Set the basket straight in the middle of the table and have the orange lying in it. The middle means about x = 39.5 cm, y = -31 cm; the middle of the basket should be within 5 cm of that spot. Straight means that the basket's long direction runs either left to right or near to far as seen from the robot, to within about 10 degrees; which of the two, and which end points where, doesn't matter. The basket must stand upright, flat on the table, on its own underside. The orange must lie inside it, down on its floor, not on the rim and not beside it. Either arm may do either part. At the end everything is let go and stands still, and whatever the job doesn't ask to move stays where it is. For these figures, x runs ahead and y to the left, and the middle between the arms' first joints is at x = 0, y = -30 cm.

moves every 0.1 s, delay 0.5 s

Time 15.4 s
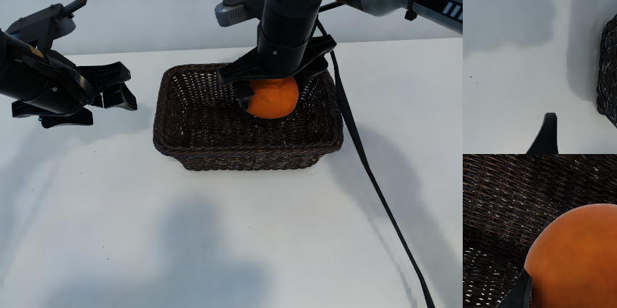C559 R514594330494599513592501540083 L456589322525590535594469512070

R499496504
R499497503
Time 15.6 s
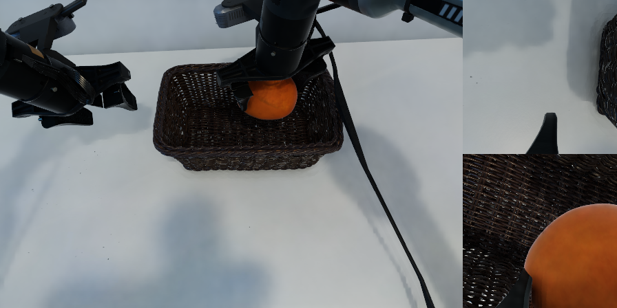C559 R514594330494599513592501539083 L456589322525590535594469512070

R499498502
hold
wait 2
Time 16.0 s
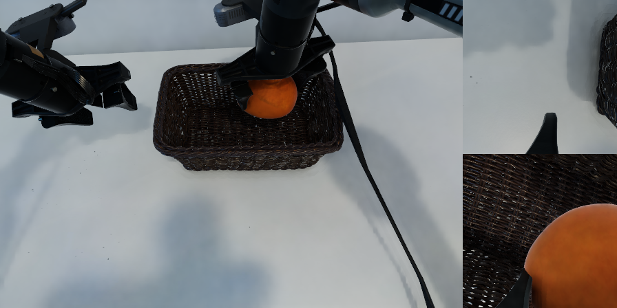C559 R513594331494599513592500539083 L456589322525590535594469512070

hold
hold
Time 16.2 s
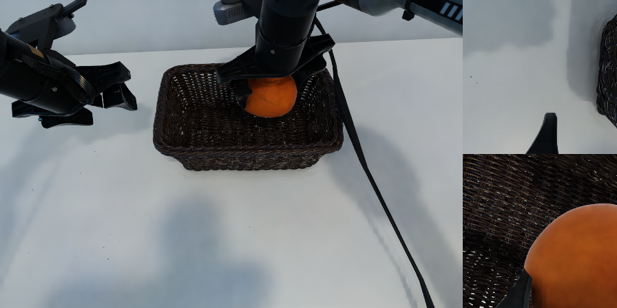C559 R513594331494599514592500539083 L456589322525590535594469512070

R500515501499500499500
R500530501498500498500
R500540501497500497500
R501538498496500497500
R502534497496500497500
R502529497496500498500
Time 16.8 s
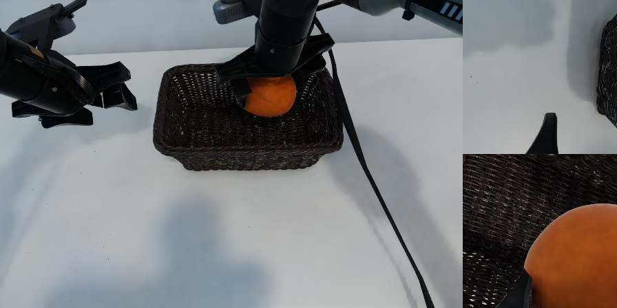C559 R513594331493599514592501539083 L456589322525590535594469512070

R502527498497500498500
R502525497497500498500
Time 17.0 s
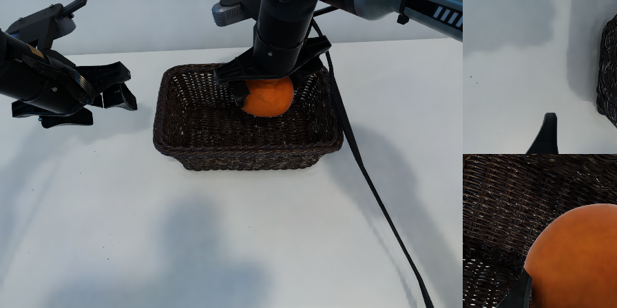C559 R512597332493599515592500539083 L456589322525590535594469512070

R503522497497500498500
R503519496497500498500
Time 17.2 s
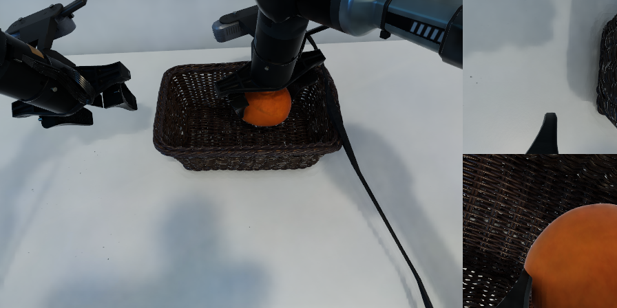C559 R512603333495599513592500539083 L456589322525590535594469512070

R503516496497500498500
R503516496497500498500
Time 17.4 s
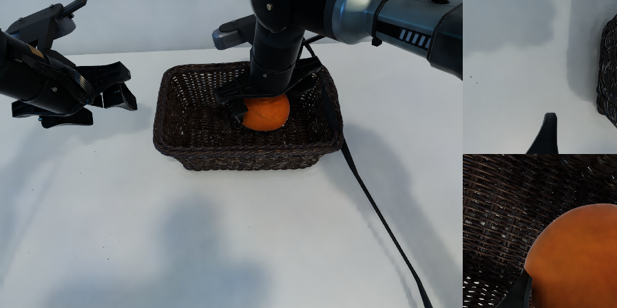C559 R512606333495599513592500540083 L456589322525590535594469512070

R503516496497500498500
R503516496497500498500
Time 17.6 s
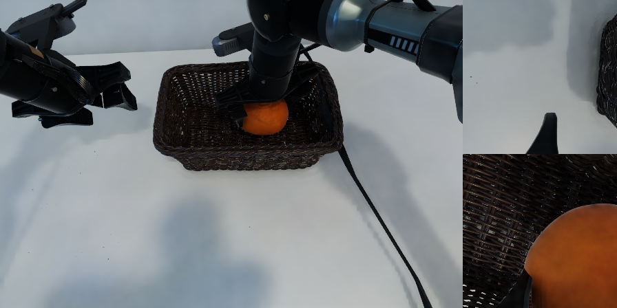C559 R512610333495599512592499540083 L456589322525590535594469512070

R503513496
R504509496
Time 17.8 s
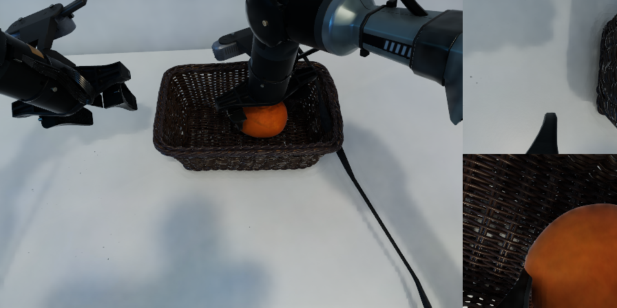C559 R512611333496599512592499540083 L456589322525590535594469512070

R504507496
R503506496
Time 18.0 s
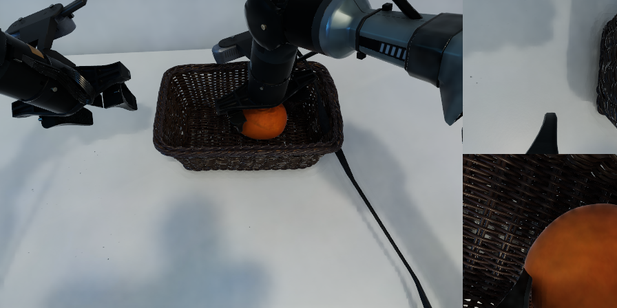C559 R512613333496599511592499540083 L456589322525590535594469512070

R503506496
R504506496
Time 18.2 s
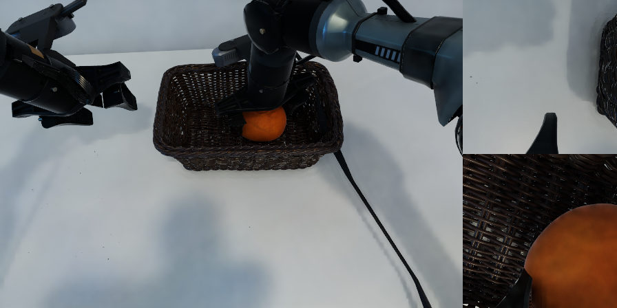C559 R512615333497599510592499540083 L456589322525590535594469512070

R503506497
R503504498
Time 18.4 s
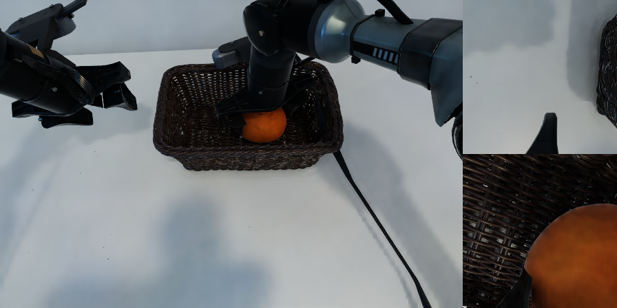C559 R512615333497599510592499540083 L456589322525590535594469512070

R502502499
hold
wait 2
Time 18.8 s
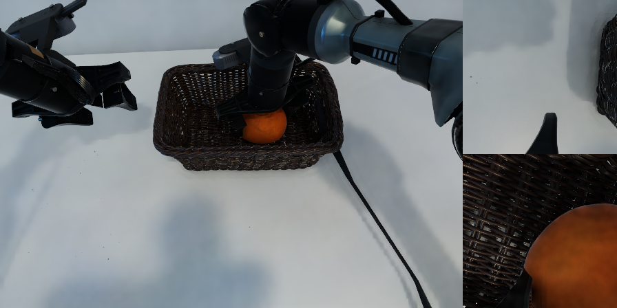C559 R512616332497600510592499540083 L456589322525590535594469512070

R500499500500500500518
R500499500500500500518
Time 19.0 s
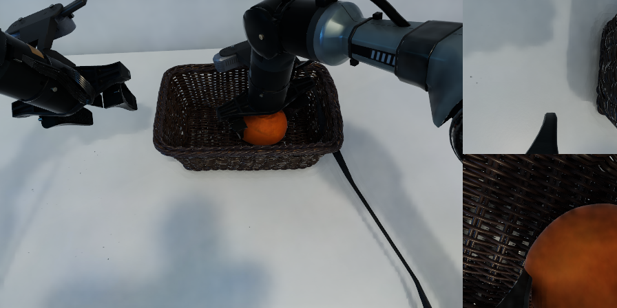C559 R513616332498600509592499540083 L456589322525590535594469512070

R500499499500500500510
hold
R500491499501500501500
